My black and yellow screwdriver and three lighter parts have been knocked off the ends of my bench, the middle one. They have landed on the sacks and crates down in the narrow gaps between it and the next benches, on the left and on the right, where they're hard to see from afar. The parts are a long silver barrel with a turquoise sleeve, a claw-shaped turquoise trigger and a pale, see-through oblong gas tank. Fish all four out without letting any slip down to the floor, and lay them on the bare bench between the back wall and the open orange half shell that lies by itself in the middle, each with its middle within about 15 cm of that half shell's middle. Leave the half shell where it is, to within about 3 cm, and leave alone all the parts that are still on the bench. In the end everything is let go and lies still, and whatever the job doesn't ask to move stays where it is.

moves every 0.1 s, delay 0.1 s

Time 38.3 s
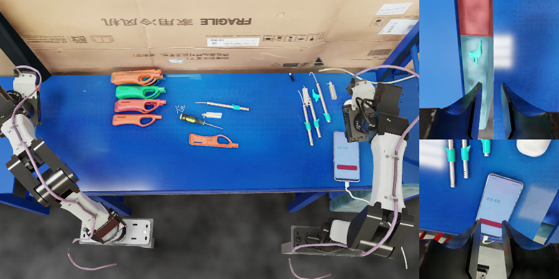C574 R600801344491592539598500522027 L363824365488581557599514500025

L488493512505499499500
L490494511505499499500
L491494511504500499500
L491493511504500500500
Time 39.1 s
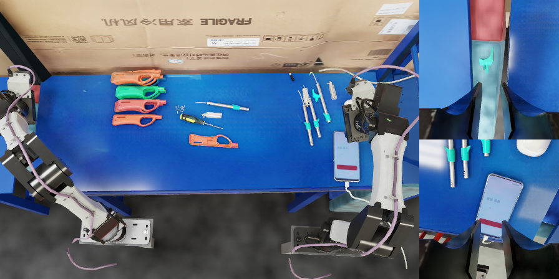C574 R599801344491592539598500522027 L359827366488581558599513501025

L496487509504501500500
L497487509504501500500
L497488508504501500500
L497488508504500500500
L497488508504500500500
L497488508504500500500
L497488508504501500500
L497489507504501500500
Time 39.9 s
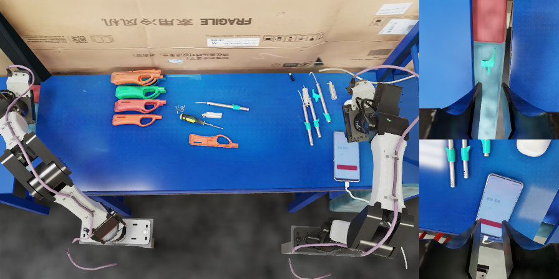C574 R599801344491592539598500522027 L358827367488580558599513501025

L497490507503500500500
L498491505
L498491505
L498492505
L499492505
L498492505
L499492505
L499492505
L499492505
L498492505
L498492505
L499493504
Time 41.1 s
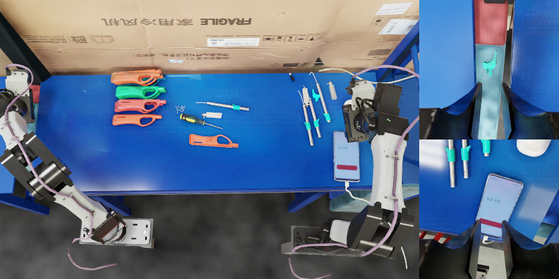C574 R599801344491592539598500522027 L357826368488580559599514501025

L500494503
L500495503
L501495503
L499503506502500499505
L497510508502500499505
L495517510
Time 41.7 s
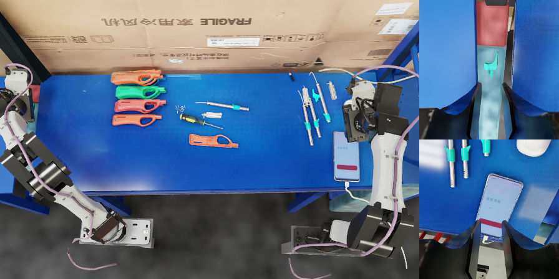C574 R599801344491592539598500522027 L357826368488579560599514501028

L494519510
L495511510
L495506510
L494502510503500501500
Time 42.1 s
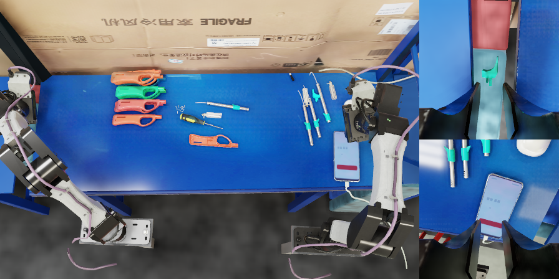C574 R599801344491592539598500522027 L356834369489580558599512501029

L494502510503500501500
L494503509
L494503508502500502500
L494504508502500503500
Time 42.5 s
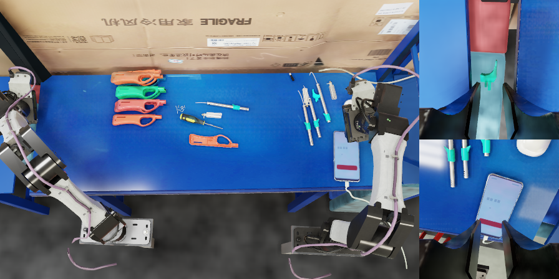C574 R599801344491592539598500522027 L357835370491580559599511501029

L494506508502499503500
L494509508502499503500
L494510508502499503500
L493510506501500503500
L494509505501500503500
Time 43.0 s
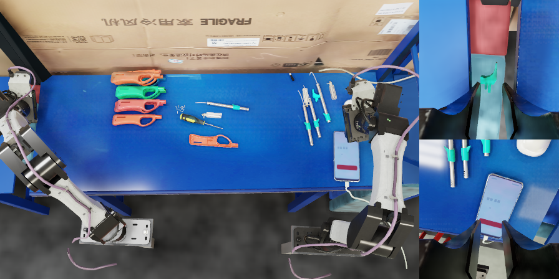C574 R599801344491592539598500522027 L357836371491579560599511502028

L494509505501500503500
L494509505501500503500
L494509505501500503500
L494509505501500503500
L494509506501500503500
L494509506501500503500
L495505506501500503500
L497500507501500503500
L497501507501500503496
L496502507501500503500
L496504506500500503495
L498505504
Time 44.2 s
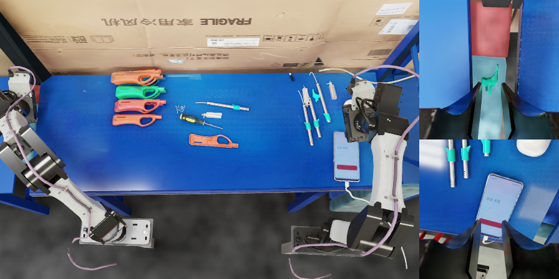C574 R599801344491592539598500522027 L356836371490579561599511502024

L498506503
L499507502
L499507502
L499507501
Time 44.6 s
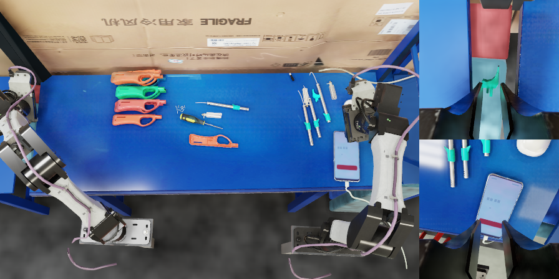C574 R599801344491592539598500522027 L356836372490578561599511501023

L499507501
L499507501
L499507501
L499507501
L499507501
L499507501
L499507500
L500506500
L500507499
L500506499
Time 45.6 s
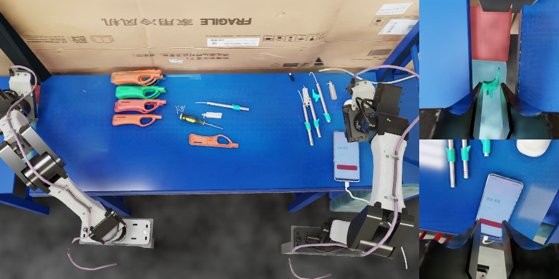C574 R599801344491592539598500522027 L356836373490578562599512501022

L500507499
L500507498
L500507498
L500507498
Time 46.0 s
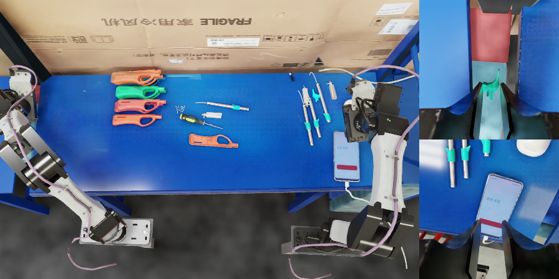C574 R599801344491592539598500522027 L356836373490578562599512501022

L499503500499499501500
L499500502500499501500
L499503501
L499506501
L499507500500499501478
L499506500499499501478
L499507499499499501481
L499507498499499500481
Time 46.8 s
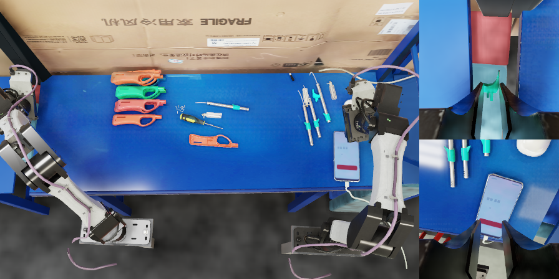C574 R599801344491592539598500522027 L356836374489577563599513501020

L500507498499499500481
L500507498
L500507498
L500507498
L500507498
L500507498
L500507497
L500507497
L500507498
L500507497
L500507497
L500507497
L500507498
L500507498
L500501497
L500496497
L500489496
L500481494
L502470491
L503459489
L511449485498500500490
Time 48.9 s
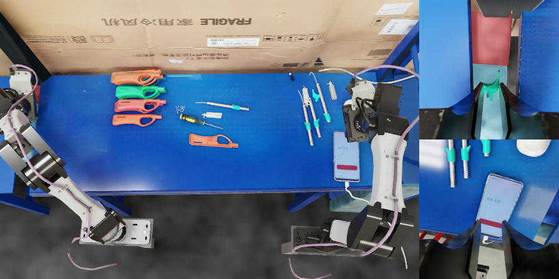C574 R599801344491592539598500522027 L356836374490578562599512501020

L516439483499502501490
L525442483499504502490
L536451482498507501490
L543467479496508500490
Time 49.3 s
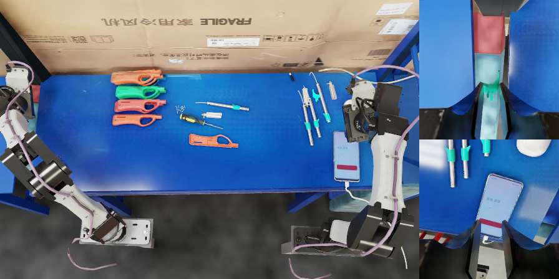C574 R599801344491592539598500522027 L359823371489577563599514500020

L553481480495511498490
L556486482495513498490
L554485484496513498490
L553484488498515499490
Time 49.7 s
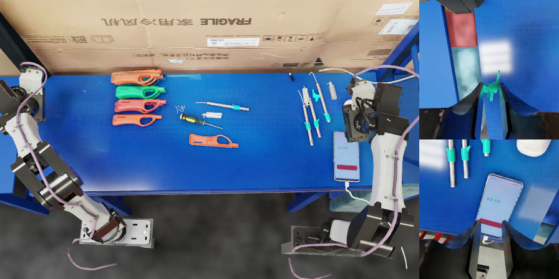C574 R599801344491592539598500522027 L372819367495579561599514490020

L554485490499516499490
L555487491500517498490
L557489491500517498490
L557489492500518497490
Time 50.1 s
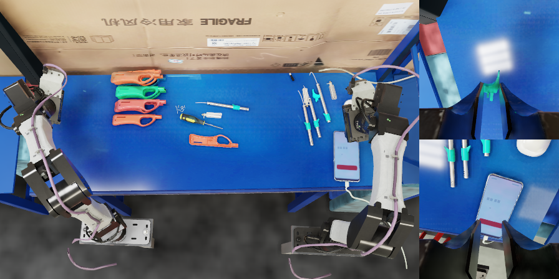C574 R599801344491592539598500522027 L385817366503580560596515476020

L556488492500518497490
L556488492501518497490
L557489490501518497490
L556490489500517497490
